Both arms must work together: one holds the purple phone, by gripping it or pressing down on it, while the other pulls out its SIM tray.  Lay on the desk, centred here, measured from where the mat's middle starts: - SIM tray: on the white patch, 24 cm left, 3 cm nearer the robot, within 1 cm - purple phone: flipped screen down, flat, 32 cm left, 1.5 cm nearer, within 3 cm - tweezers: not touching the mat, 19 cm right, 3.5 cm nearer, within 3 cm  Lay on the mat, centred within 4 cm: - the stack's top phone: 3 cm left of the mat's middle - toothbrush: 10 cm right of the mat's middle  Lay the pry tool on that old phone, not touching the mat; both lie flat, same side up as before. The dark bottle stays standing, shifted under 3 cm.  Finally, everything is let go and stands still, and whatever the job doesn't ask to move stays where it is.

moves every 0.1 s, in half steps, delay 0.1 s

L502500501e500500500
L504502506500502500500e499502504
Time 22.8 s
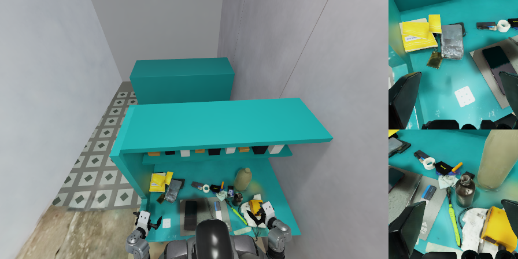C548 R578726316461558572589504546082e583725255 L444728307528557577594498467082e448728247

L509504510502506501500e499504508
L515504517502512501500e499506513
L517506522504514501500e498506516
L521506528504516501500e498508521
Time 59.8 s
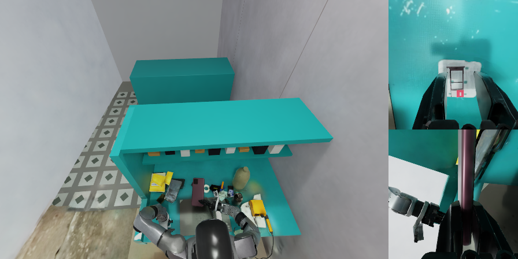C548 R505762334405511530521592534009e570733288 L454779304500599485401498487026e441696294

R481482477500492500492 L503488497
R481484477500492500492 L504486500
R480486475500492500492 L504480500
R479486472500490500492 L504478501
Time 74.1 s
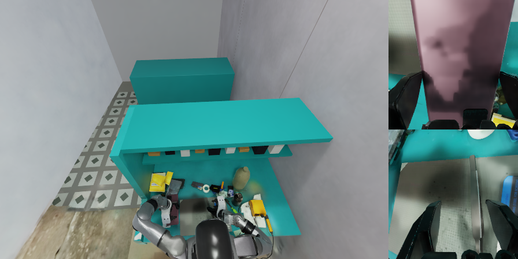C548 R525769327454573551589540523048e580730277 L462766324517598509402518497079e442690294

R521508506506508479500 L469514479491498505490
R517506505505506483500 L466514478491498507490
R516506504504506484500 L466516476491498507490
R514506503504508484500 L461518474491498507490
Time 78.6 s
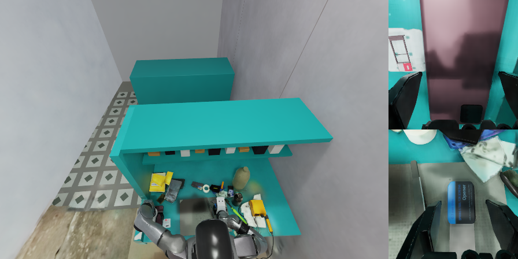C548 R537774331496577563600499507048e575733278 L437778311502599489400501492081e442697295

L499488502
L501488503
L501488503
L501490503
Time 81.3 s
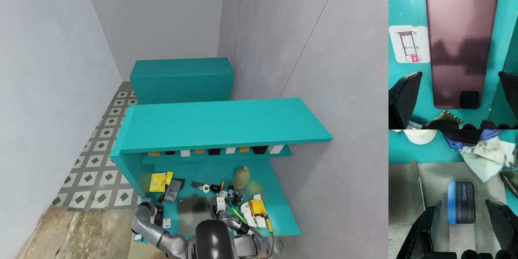C548 R537774331496577563600499507048e575733278 L437773311502599490400501492081e440693292

L543506511507484481500e499504497
L551504513506480479500e499506497
L557504518508476475500e498508499
L562500522509470471500e498508499
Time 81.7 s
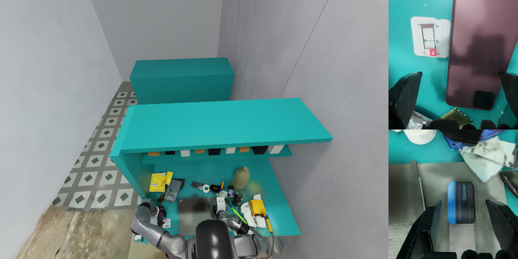C548 R537774331496577563600499507048e575733278 L443773313512599494402511484081e440694291

L568498529511468468500e498508499
L570494534509464465500e499510497
L571490539510460463500e499510497
L572482548511456461500e499510497
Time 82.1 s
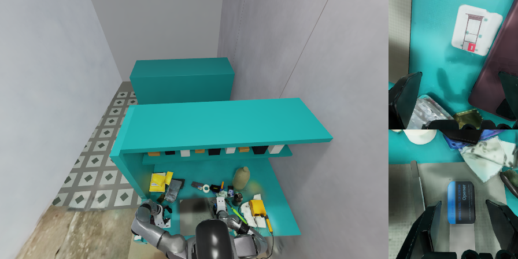C548 R537774331496577563600499507048e575733278 L453773318529596504410528467081e440695291

L567478552511452461500e499510497
L563476553508450458500e499512497
L556472559508446458500e499510497
L547468561506444457500e499512497
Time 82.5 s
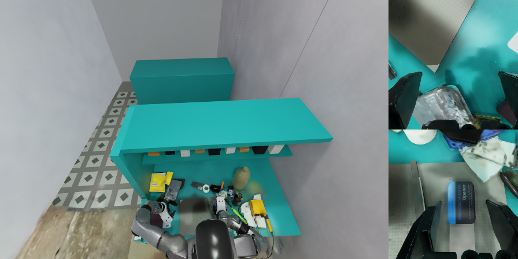C548 R537774331496577563600499507048e575733278 L463770326546587519430548447081e439697291

L539464565506440457500e498510495
L533464564502438458500e498512495
L521466562499436459500e498512495
L508468561497436458500e498512495
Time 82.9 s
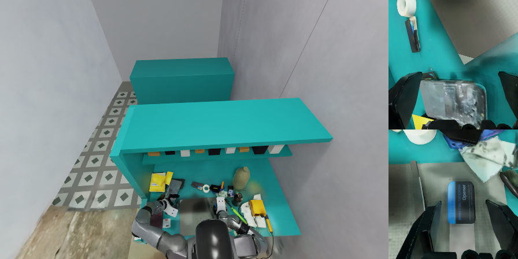C548 R537774331496577563600499507048e575733278 L469766335554575538464562430081e439699290

L499470558495436457500e498510495
L490474554493434458500e498510495
L485480548488434459500e498510495
L479486541486436460500e498510495
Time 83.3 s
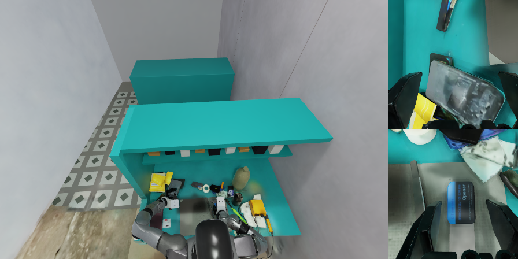C548 R537774331496577563600499507048e575733278 L468762344552565556506563422081e439701289

L473492535484438459500e498510495
L472496528484440459500e498510495
L472502521481442460500e498510493
L474506516480444462500e498510493
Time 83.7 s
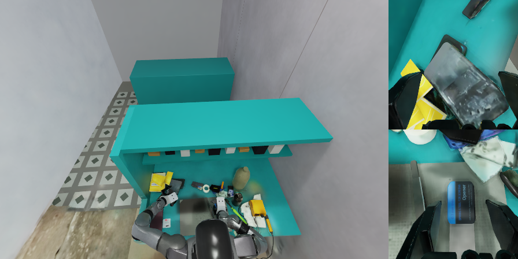C548 R537774331496577563600499507048e575733278 L463762349542560567546549426081e438702288

L477510508479448461500e498508493
L479510505479452461500e498508495
L481512499480454464500e498508495
L484514496479458466500e498506495
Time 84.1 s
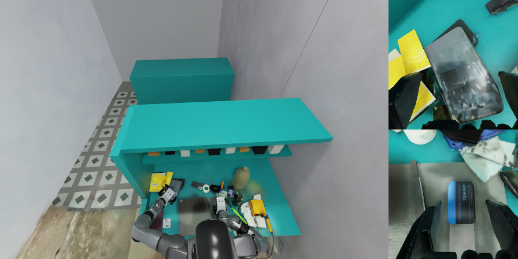C548 R537774331496577563600499507048e575733278 L458764349533562571575529440081e438704287

L490516494480462469500e500506496
L490514494481464471500e500506496
L495514491483468472500e500506496
L497512490486474475500e500504496
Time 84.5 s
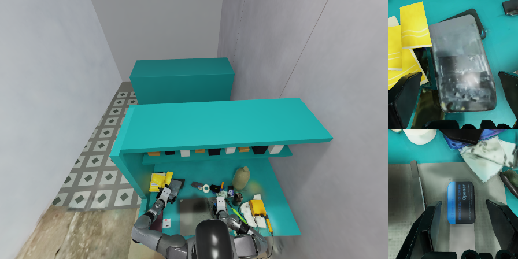C548 R537774331496577563600499507048e575733278 L455767348528565571590509457081e438705286

L499510491487478478500e500504496
L501508492490482481500e499504497
L504506495493486484500e499502497
L503502497495492490500e499502497
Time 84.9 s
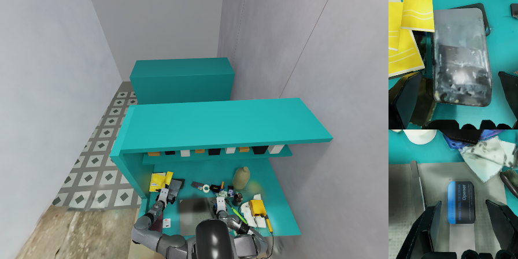C548 R537774331496577563600499507048e575733278 L455769346526567570595497468081e438705285

L503502497496496494500e499502497
L504500500
L504498501
hold
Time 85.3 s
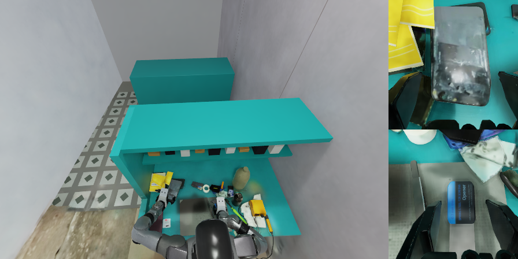C548 R537774331496577563600499507048e575733278 L455770346526568569595494470081e438706285

hold
hold
hold
hold
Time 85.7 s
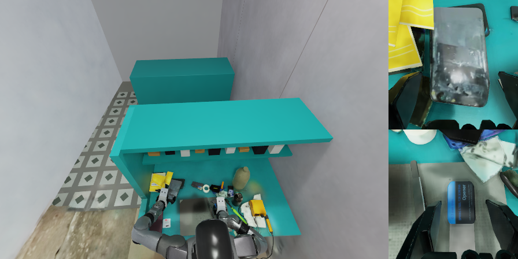C548 R537774331496577563600499507048e575733278 L455770346526567569595493470081e438706285

hold
L501510498
L501518498501498498500
L502520501
L499518504
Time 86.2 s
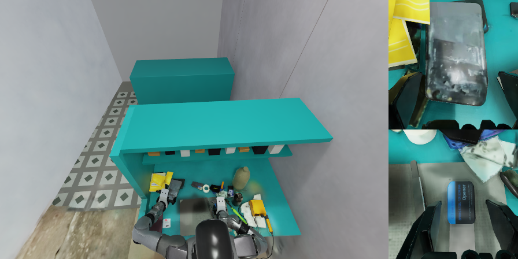C548 R537774331496577563600499507048e575733278 L456772345527567569595492471081e438707285

L497516503
L496516500
L498516499
L498512499
